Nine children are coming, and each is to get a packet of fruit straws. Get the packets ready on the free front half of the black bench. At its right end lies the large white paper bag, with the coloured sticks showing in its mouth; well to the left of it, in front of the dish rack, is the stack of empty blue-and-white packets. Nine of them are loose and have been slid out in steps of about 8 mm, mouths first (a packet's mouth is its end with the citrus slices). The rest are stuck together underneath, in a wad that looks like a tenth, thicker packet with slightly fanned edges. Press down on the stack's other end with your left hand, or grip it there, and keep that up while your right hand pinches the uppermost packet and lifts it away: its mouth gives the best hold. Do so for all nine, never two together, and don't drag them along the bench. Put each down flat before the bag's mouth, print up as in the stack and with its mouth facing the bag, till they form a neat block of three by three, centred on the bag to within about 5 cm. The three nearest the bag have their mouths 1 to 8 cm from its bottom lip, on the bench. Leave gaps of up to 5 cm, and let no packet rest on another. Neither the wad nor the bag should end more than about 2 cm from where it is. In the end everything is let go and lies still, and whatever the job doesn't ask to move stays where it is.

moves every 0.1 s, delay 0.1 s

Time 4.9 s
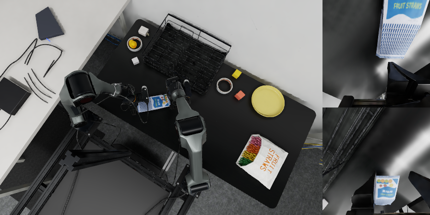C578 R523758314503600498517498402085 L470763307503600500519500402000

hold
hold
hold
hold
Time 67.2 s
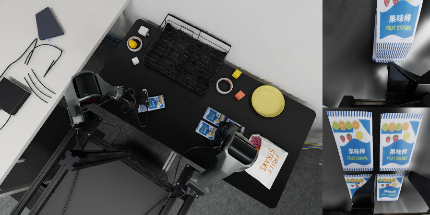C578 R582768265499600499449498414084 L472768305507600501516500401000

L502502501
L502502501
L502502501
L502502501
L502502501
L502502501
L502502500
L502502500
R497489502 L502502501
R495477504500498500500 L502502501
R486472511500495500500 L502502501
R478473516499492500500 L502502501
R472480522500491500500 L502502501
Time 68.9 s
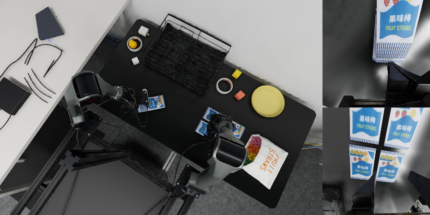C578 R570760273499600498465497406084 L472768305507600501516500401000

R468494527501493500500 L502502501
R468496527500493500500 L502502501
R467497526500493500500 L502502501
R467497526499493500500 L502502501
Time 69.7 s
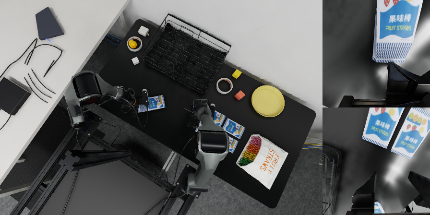C578 R547759291500600498487498401084 L472768305507600501516500401000

R467497525500492500500 L502502501
R467497525499492500500 L502502501
R467496525499492500500 L502502501
R467496525499493500500 L502502501
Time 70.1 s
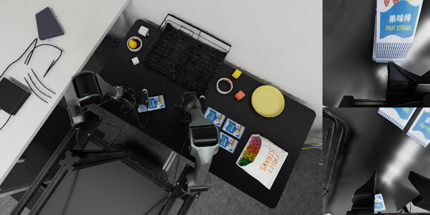C578 R537759299500600499497499400084 L472768305507600501516500401000

R467496524499493500500 L502502501
R466497523499492500500 L502502500
R468498521499493500500 L502502501
R477497515500495500500 L502502501
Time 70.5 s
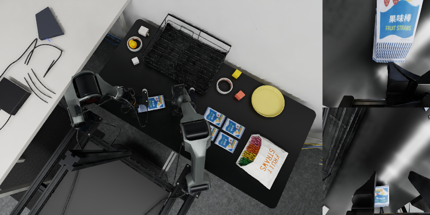C578 R526759307501600498507498400084 L472768305507600501516500401000

R480498511500496500500 L502502501
R481499510499496500500 L502502500
R483499510499496501500 L502502501
R485499508500497501500 L502502501
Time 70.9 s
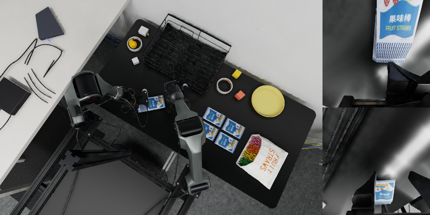C578 R519761311501600498514498401084 L472768305507600501516500401000

R488498506 L502502501
R489498505 L502502501
R490498504 L502502501
R490498504 L502502501
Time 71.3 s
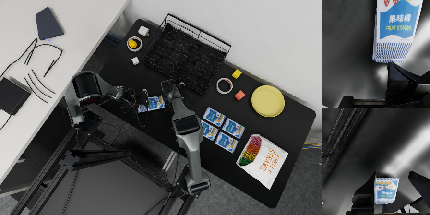C578 R516762312501600498516498401084 L472768305507600501516500401000

R490499504 L502502500
R490499504 L502502500
R492498503 L502502501
R495496502 L502502501
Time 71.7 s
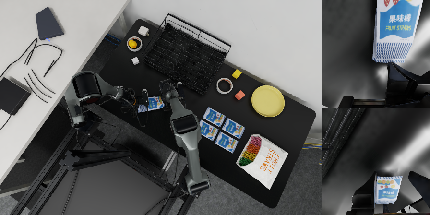C578 R514763313501600498518498402084 L472768305507600501516500401000

R497495502 L502502501
R498495502 L502502501
R498495502 L502502501
R498495502 L502502501
R498496502 L502502500
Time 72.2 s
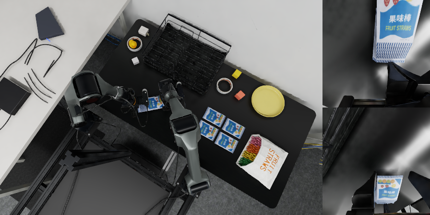C578 R513763313501600498517498401084 L472768305507600501516500401000

R498497501 L502502500
R499498501 L502502501
L502502501
L502502501
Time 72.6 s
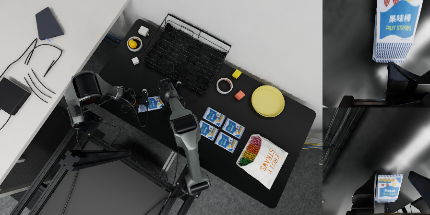C578 R513762313500600498516498401084 L472768305507600501516500401000

L502502501
R499503500500499499500 L502502501
R497506500 L502502501
R497508500501499499500 L502502501
R498508499 L502502500
R499509501 L502502500
R500511500 L502502501
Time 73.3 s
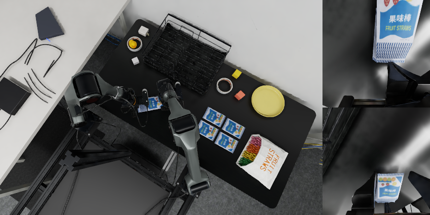C578 R511763313501600497516497401084 L472768305507600501516500401000

R501510500 L502502501
R502507500 L502502501
R502505500 L502502501
R502504500 L502502501
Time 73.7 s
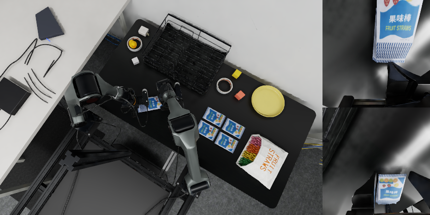C578 R511765313500600498516498401084 L472768305507600501516500401000

R502504499 L502502501
R503504500 L502502501
R502504499 L502502500
R502503499 L502502500
R501502499 L502502501
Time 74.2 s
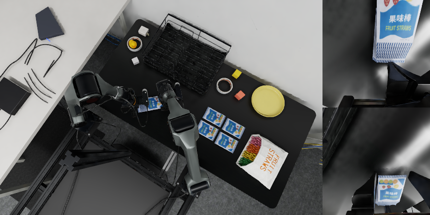C578 R511765313501600498517498401084 L472768305507600501516500401000

L502502501
L502502501
L502502501
R500500500500500500482 L502502501
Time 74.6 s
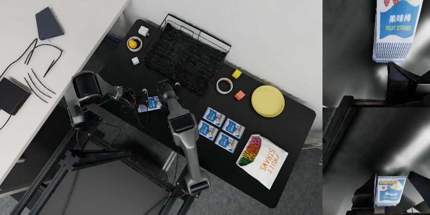C578 R511766313501600498517498401084 L472768305507600501516500401000

R500500500500500500482 L502502501
R500500500500500500491 L502502500
R500500500500500500495 L502502500
R500500500500500500495 L502502501
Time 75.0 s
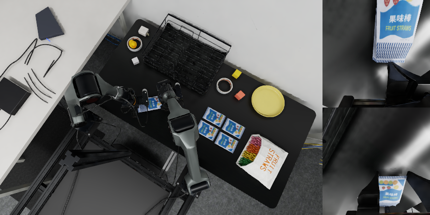C578 R511766313501600498517498401072 L472768305507600501516500401000

R500500500500500500495 L502502501
R501496500500500500505 L502502501
R501491499 L502502501
R503483498 L502502501
R504475498 L502502501
R503478499 L502502501
R502485499 L502502500
R502491498 L502502500
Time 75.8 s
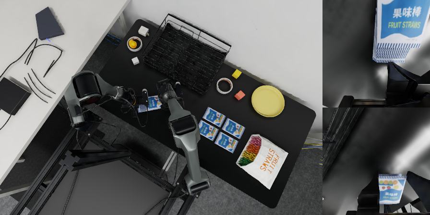C578 R511761313501600499517499401072 L472768305507600501516500401000

R502493498 L502502501
R502494499 L502502501
R502495500 L502502501
R502497500 L502502501
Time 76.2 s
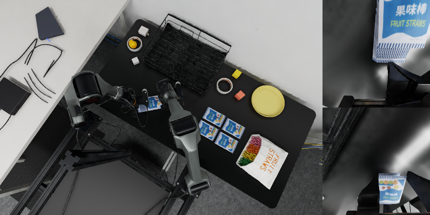C578 R512760312501600499517499401072 L472768305507600501516500401000

R501498501 L502502501
L502502501
L502502501
L502502500
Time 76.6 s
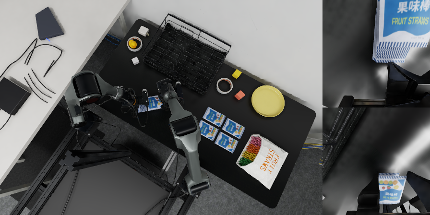C578 R512759312501600498517498401072 L472768305508600501516500401000

L502502500
R511500496500504501500 L502502501
R523501491500508501500 L502502501
R532501488501511501500 L502502501
R535502488501513501500 L502502501
R534502489502514501500 L502502501
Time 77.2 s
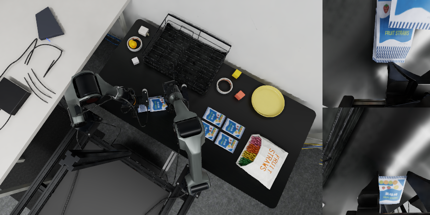C578 R522759308501600497509497400072 L472768305508600501516500401000

R534502488502514501500 L502502501
R534502488502514501500 L502502500
R535502488501514501500 L502502500
R535502488501515501500 L502502501
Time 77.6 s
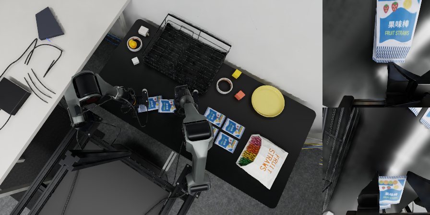C578 R534759303501600497494497400072 L472768305508600501516500401000

R534502488501515501500 L502502501
R534503488502515501500 L502502501
R534503488502514501500 L502502501
R535503487502514501500 L502502501
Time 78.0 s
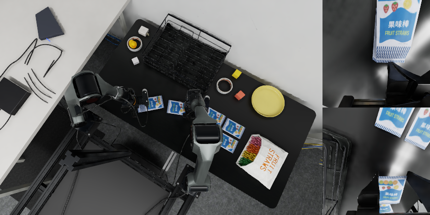C578 R545759299501600497481497402072 L472768305508600501516500401000

R535502487501514500500 L502502501
R535502489501514500500 L502502500
R536502490501514500500 L502502500
R533502501501514500500 L502502501
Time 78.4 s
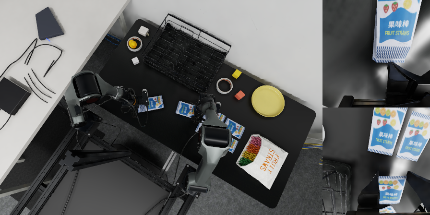C578 R559760294500600497465497406072 L472768305508600501516500401000

R528502510501514501500 L502502501
R518502513501510501500 L502502501
R509510512500508501500 L502502501
R502515510499506501500 L502502501
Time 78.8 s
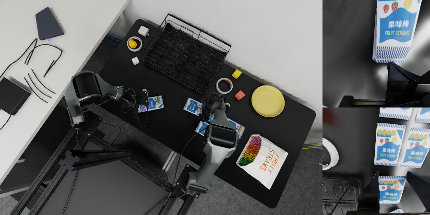C578 R567759297500600499456499410072 L472768305508600501516500401000

R500517510499506501500 L502502501
R500515509500506501500 L502502500
R499512508500505500500 L502502500
R499512507501504500500 L502502501
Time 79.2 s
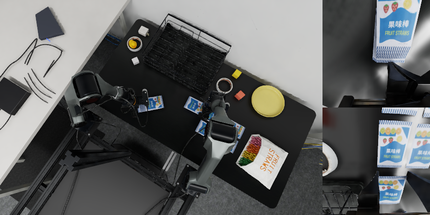C578 R567764299500600497452497412072 L472768305508600501516500401000

R499512506 L502502501
R498513505 L502502501
R498513505 L502502501
R498511505 L502502501
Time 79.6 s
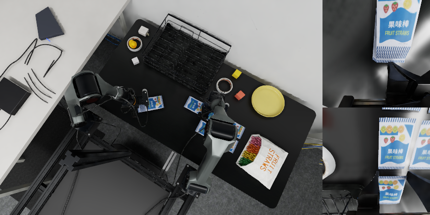C578 R567766299500600497451497413072 L472768305508600501516500401000

R498508504501501500507 L502502501
R498506504 L502502500
R498505504 L502502500
R498505504 L502502501
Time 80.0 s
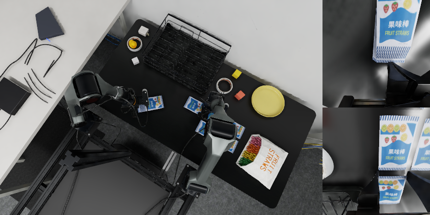C578 R567767299500600497451497413072 L472768305508600501516500401000

R498505504 L502502501
R498504504501501500514 L502502501
R499502503501501501513 L502502501
R499500502500501501507 L502502501
